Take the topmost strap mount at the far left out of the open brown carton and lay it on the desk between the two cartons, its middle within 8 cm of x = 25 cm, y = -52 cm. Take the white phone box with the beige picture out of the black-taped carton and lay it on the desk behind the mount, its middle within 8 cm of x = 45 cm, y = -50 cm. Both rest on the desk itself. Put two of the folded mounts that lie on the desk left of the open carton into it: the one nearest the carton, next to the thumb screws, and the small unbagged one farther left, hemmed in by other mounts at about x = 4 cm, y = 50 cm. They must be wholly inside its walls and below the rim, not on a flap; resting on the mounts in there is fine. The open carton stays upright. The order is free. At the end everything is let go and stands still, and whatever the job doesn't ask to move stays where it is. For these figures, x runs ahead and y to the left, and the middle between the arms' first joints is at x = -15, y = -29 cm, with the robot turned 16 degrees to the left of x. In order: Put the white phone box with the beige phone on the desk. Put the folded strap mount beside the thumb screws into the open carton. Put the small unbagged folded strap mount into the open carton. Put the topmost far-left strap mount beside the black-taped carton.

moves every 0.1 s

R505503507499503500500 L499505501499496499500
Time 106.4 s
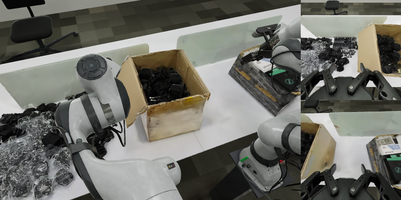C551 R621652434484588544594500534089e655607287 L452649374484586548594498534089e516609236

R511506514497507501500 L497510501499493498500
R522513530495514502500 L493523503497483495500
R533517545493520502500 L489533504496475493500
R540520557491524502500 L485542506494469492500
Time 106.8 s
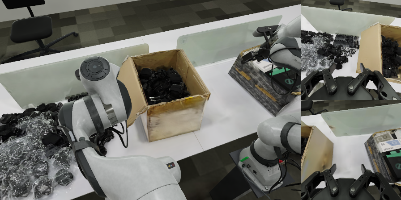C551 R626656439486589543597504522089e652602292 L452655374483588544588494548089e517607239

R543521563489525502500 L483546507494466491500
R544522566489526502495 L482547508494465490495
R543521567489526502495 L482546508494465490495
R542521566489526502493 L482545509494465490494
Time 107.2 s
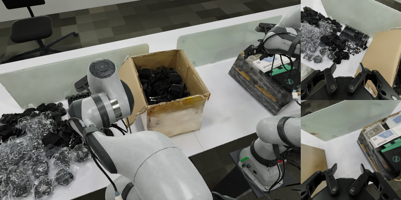C551 R638663455493593535600509497085e645588312 L448668375478592532566490575084e522599250

R542520565489526502500 L483545509494466490500
R542519565490526502500 L484544510494466489500
R542519565491526502500 L484544510494466489500
R542519565491526502500 L484542511494466489500
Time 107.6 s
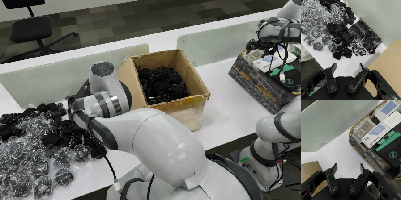C551 R650670471499596527595509471082e642581336 L444683375479596519535490593083e521591265

R541520564490525503500 L484541513495466489500
R540520563490525503500 L484541515495466489495
R540520562489525504500 L484542515495466489495
R539519562489526504494 L484543515495466488494
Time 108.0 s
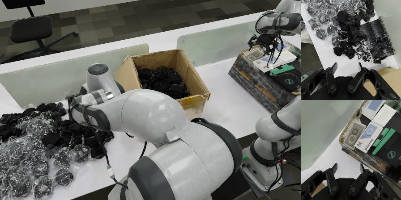C551 R662678487502598518585508448082e642582360 L441695376484598507501493600078e514584281

R538519562489526504494 L485544516495466488500
R538519562489526504493 L485544516495466488500
R538520563490526504500 L485544517495465488500
R535527560491524504500 L486551517495467488500
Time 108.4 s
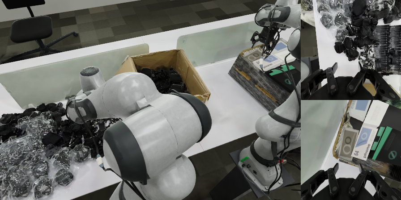C551 R674685502502600507568504427075e644590383 L437708378494600498467500594076e502581296

R533534557491522504500 L486559517496468489500
R524540543493516503500 L489560514497477492500
R515542532495511502500 L491558512498485494500
R507535520497507502500 L493546509498492497500
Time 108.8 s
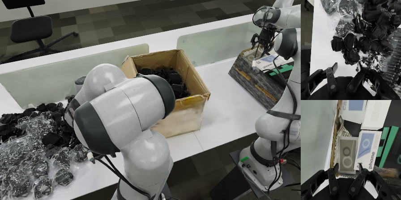C551 R682698513501600500557499418075e647602400 L436725380504600495446506584076e486582309

R501524511499504502500 L494534507499496499500
R499511508501503502500 L493520506
R499503507502503501500 L493511505
R500498506502503501500 L492504503
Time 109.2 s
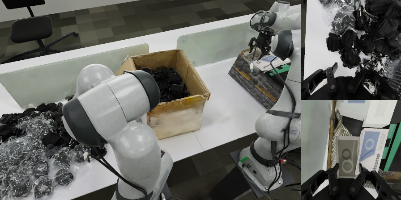C551 R682704514501600498556498417075e647606404 L436733381506600495444507583076e479584314

R500497506502502501500 L492501503
R499497505502502501500 L492500502
R499497505502502501500 L493500502
R499497505502502501500 L493500502
R499497505502502501500 L493500502
R499497505502502501500 L493500501
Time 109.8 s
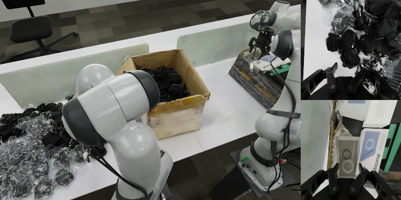C551 R682704515501600499555499417075e647606404 L436733381505600495444507583076e479584314

R500497504 L493500501
R500498503 L493501501
R500498502 L493501501
R500498501 L493501501
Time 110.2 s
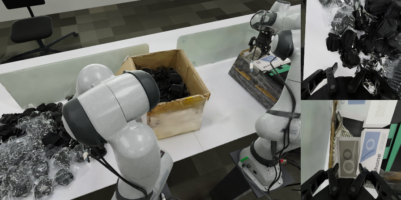C551 R682704516500600500554500416075e647606404 L436733381505600495444507583076e479584314

L493501501
L493501501
L494501502
L496501502
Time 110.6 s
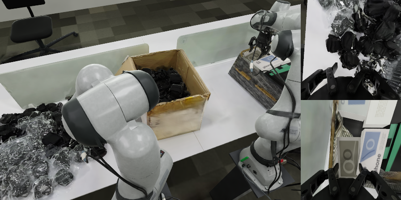C551 R682704516500600500554500416075e647606404 L434733381504600494444507583076e479584314

L499501502
L500501502
hold
hold
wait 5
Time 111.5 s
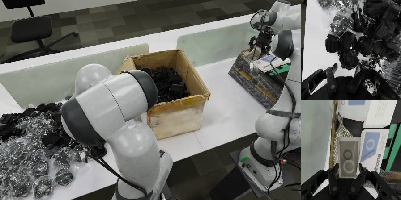C551 R682703516500600500554500416075e647606404 L434733382504600494444507583076e478584315

hold
hold
hold
R500507500 L501508499499501500500
R499514500 L501516499
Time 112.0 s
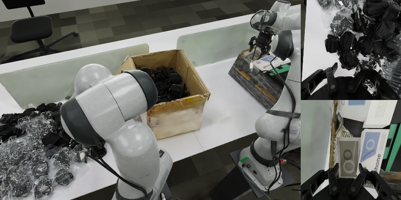C551 R682704516500600500554500416075e647606404 L434733382504600494444507583076e477585315

R499521500499501500500 L502524500500502500500
R499527500 L502529501
R500528501 L502528500500502499500
R500526502501501500500 L501525499
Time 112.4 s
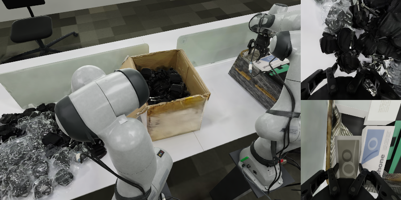C551 R681709516500600498554499416075e647608406 L435741382504600494446507584076e472587319

R500521501 L499517498
R500516500 L497511499500501500500
R500510500501501500460 L497505499500501501460
R500506499501501500460 L497501499500501501460
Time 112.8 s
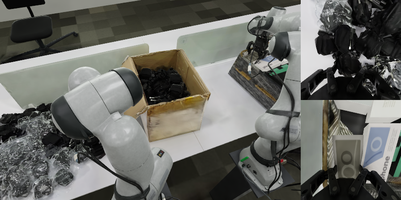C551 R681713516499600499553499415069e648609407 L435745382505600494447508584067e469589321

R500504500501500500460 L498499499500500501460
R500503499501500499460 L498498499500500501460
R500503499501500499460 L498498498500500501460
R500503499501500499460 L498497498500500501460
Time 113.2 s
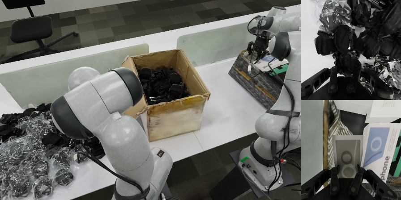C551 R681713516499600499553499415059e648609407 L435744382505600494447508585053e469589321

R500493499501500499460 L499488498500500501460
R500484499 L499478498
R500463499 L500452498
R500443499 L502426496
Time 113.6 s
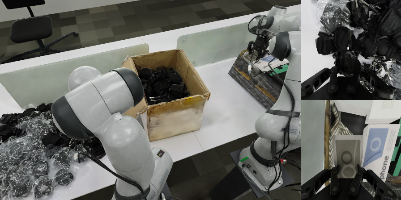C551 R681710517499600500552500415059e648608406 L434741383504600493446508584053e472588319

R500426498 L508405498501504500490
R501418496 L515394499502507501490
R495421490 L525393501502510501490
R489429486 L533398503503513500490
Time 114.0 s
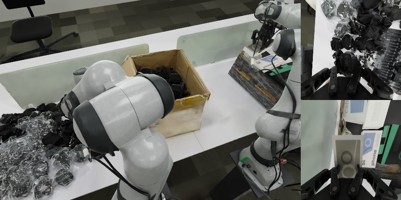C551 R679688517497600501552503415059e647603401 L434714384502600492450508586053e489582308

R474451476498500497490 L541405508503516499490
R459471469498499497490 L546410512504518498490
R448489462498499497490 L548414515504519497490
R442501456498499497490 L550415517504520496490
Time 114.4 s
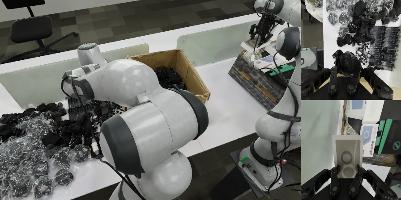C551 R667679511497600500552502415059e643597394 L444688388499600492463507593053e503581296

R442505454499499496490 L551416518505521496490
R444505453500499496490 L552416519505522495490
R446504453501499497490 L560422522505523495490
R447503454502499497490 L567428525504524495490
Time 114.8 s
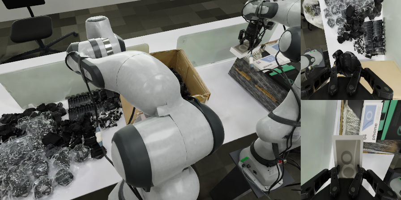C551 R648682501497600498552500415059e638590385 L456665394497600494481505598053e509582291

R449504454502499497490 L577442529504525495490
R449505455502499497490 L584454533504525495490
R450510457502499497490 L590469534503525494490
R452516459502499497490 L592479535502525494490
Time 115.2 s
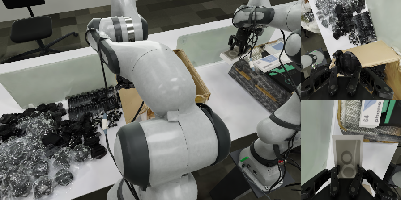C551 R630686490497600497552499415059e636586376 L477652404494600497501503600053e510582290

R456526462503499497490 L592487537502525493490
R461534465503499497490 L592492539501524493490
R468543470503499497490 L587508538500522493490
R474549474502499497490 L581523538500521493490
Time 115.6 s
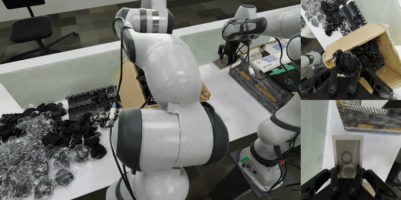C551 R616697481497600498552500415059e634585372 L501652414494600500523502597053e508581294

R482554480502499497490 L560549528500515493490
R487558485502499497490 L539568519500510494490
R491563491502499497490 L520582508500505496490
R493566494502499498490 L510589500499503498490
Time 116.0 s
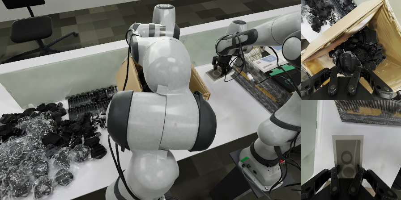C551 R610715475498600499552500414059e631587376 L512671421499600500532500595053e504581303

R494561497 L507577496
R494554498 L507563495
R494540499 L507543496
R494529499 L507529496
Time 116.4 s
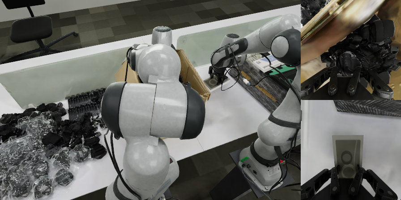C551 R609732474499600498552499415059e629591385 L512691421500600499532501595053e501582309

R495517500 L506518496
R496509500 L506511496
R496502500502499499530 L506505496501501500526
R497498500501499500530 L506502496501501500526
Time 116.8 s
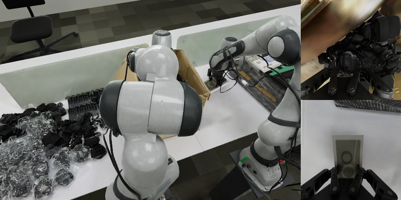C551 R609736474499600499552499415062e628592387 L512694421500600499532501595056e500582311

R497495500501499500530 L506498496501501500526
R498491500501500500525 L506495496501501500519
R498469500501500500513 L506471493501501500505
R498448499 L506446491
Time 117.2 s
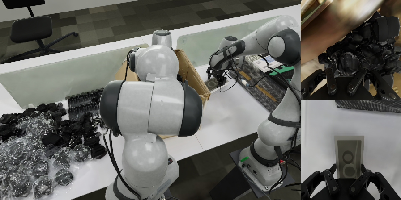C551 R608735475499600499552500415089e628592387 L512694421500600499532501595078e500582310

R499430497 L506424488
R500419494 L507409485
R502417492 L509405483
R503419492 L511407482501503497500
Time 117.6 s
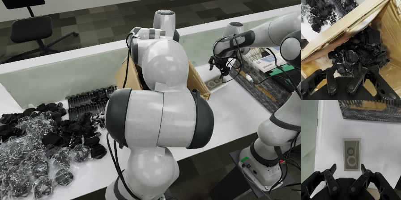C551 R607711476497600500552501414089e631586375 L511670420496600499530502595078e504581303

R504434492 L512424483501504496500
R505448494500499497500 L513441485500505495500
R506470495499499497500 L513465488500505495500
R506487496499499496500 L514482490499505494500
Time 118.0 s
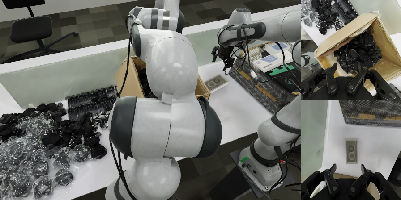C551 R607695475496600501552503414089e633583366 L510653418495600501529501596078e506581298

R506497497499499496500 L514492491499505494500
R506500497499499496500 L514495491499505494500
R505500497499499497500 L514495491499505494500
R505500497499499497500 L514495491499505494500
R505500497499499497500 L514495491499505494500
R505500497499499497500 L514494491499505494500
